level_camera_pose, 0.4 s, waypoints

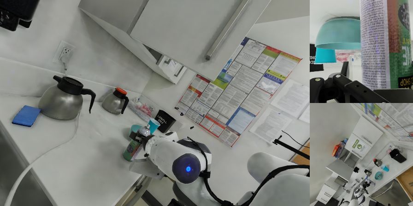R 91 265 563, -24 40 89, -97 -1 -26, 89. Camera 381, 9 15 98, 85 -53 0
R523566391476540589403499474089

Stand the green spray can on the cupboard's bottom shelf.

R521567392476539589404500474048
